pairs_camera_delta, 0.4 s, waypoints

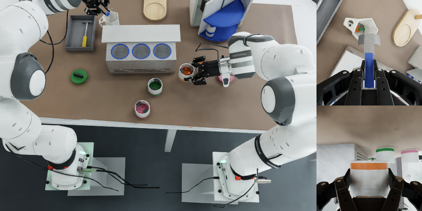R 131 -156 1160, -91 9 40, -8 92 -39, 71. L -242 -436 1120, 34 15 93, 74 -65 -16, 18. Camera 1094, 1 -37 -93

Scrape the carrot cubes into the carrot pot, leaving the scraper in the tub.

R: position x=-29 y=+103 z=-14 rotation rx=+1.8 ry=-1.9 rz=-5.1 grip=-40 | L: position x=-129 y=+12 z=+55 rotation rx=+10.4 ry=-10.6 rz=+25.1 grip=-18
